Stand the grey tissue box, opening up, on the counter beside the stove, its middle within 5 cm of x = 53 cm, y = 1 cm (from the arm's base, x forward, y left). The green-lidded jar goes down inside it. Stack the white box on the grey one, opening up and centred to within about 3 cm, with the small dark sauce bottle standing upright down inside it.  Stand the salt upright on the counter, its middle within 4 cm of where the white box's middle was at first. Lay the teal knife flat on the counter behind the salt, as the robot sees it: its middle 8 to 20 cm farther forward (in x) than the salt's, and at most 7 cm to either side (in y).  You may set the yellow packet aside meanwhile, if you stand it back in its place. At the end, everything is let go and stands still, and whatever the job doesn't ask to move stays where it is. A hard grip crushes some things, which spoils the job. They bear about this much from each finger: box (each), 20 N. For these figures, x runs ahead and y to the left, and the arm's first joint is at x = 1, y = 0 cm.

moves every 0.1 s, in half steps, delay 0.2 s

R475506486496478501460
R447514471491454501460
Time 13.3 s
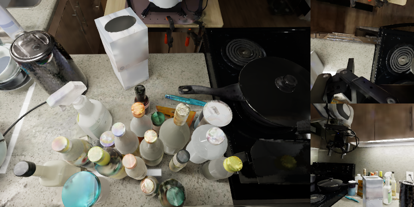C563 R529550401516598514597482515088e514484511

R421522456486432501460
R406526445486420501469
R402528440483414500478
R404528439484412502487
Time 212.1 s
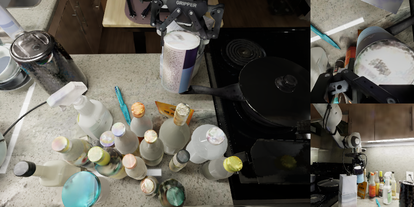C563 R515578329499598478594494466086e524486459

R385534549514498499490
R387552562516498498490
R396574578516498498490
R405590591518498497490
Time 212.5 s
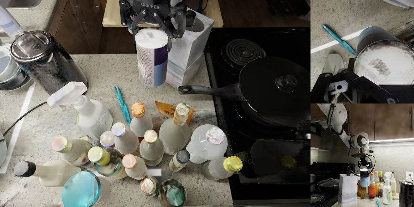C563 R497583336499599488594497466086e522486457

R425604594515498497490
R438614592510500497490
R458608572504500499490
R473600554502498499490
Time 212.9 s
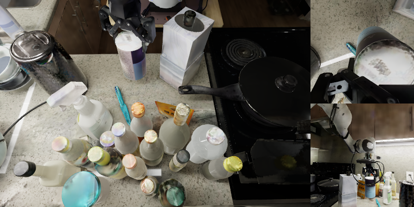C563 R483599351500600499594500466086e521487455

R486580532
R493564515
R495544504493500500490
R496532498491500501490
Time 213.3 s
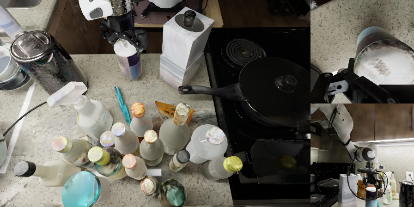C563 R479614359501600504594501466086e522489451

R496522495491500501490
R498516494493500500490
R499512496493500500490
R498512494493500500490
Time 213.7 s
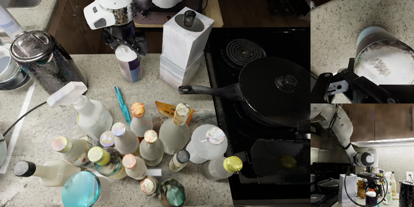C563 R479620360500600503594501466086e524490448

R498506494493500500490
R498506494493498500490
R499506496493498500490
R501506494493500500490
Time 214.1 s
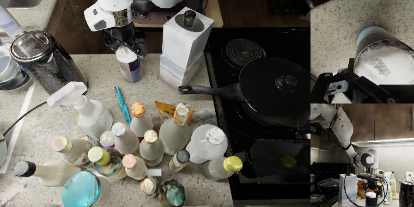C563 R479621360501600503594501466086e524491447

R501506494494500502490
R501506494494500502490
R501506494494500502490
R501506494494500502490
R500506497494500502490
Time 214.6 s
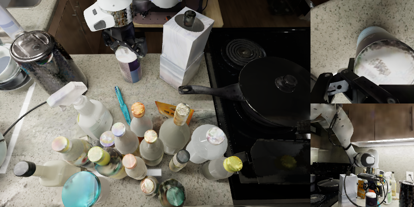C563 R479621360501600503594500466086e524491447

R502506499
R501506502
R502506503
R501506504
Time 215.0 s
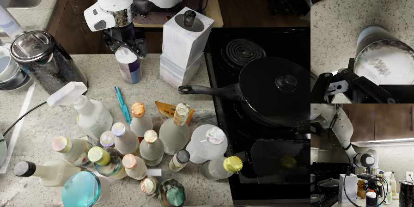C563 R479621359500600501594500466086e524491447

R502506503
R502504503
R502504503
R502504503497500500514
R502504503
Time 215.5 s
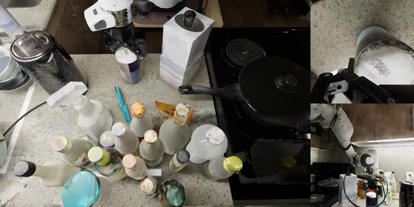C563 R479621359500600501594500466086e523491447

R502502503
R502502506
R502482506
R502464506
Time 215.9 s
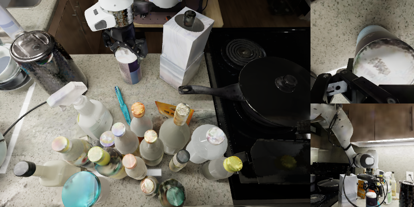C563 R479622359499600500594500466088e523491448

R501434504
R500408507
R504394509
R507390513505504496500
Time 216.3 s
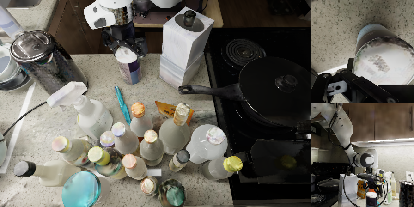C563 R478617358499600498595501468088e521489451

R507408513505504496500
R505428514506506498500
R503454515507506500500
R501472514507506503500
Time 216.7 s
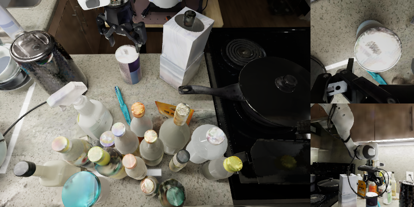C563 R479604358501600497595498469088e517486458

R498484514507506503500
R498488514508504504500
R498490514507504503500
R498490514507506503500
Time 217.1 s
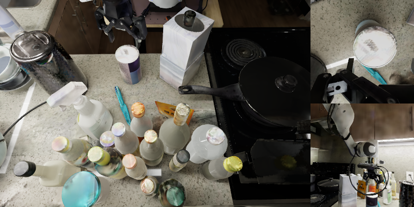C563 R479602358501600497595498468088e516485461

R498488511506504501500
R499490506
R500492503
R500496500
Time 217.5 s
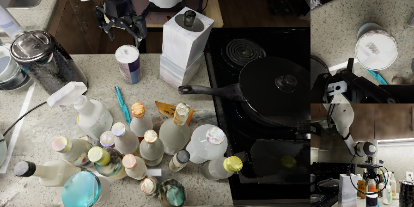C563 R479602359500600500594500467088e515484461

hold
hold
hold
hold
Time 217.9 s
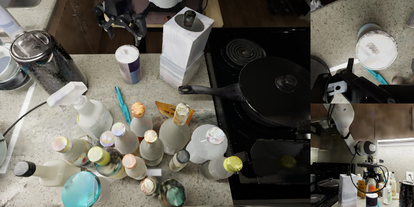C563 R479601360500600500594500466088e515484462

hold
hold
hold
hold
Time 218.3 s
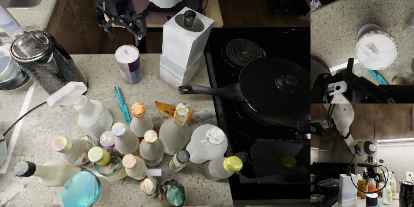C563 R479601360500600500594500466088e515484462

hold
hold
hold
hold
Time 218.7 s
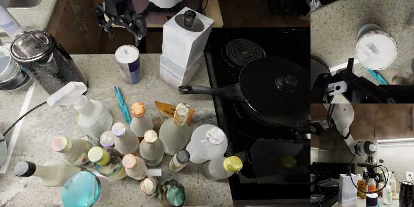C563 R479601360500600500594500466088e515484462

hold
hold
hold
hold
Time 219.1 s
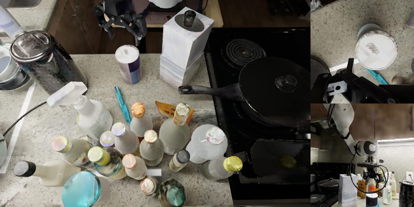C563 R479601360500600500594500466088e515484462

done
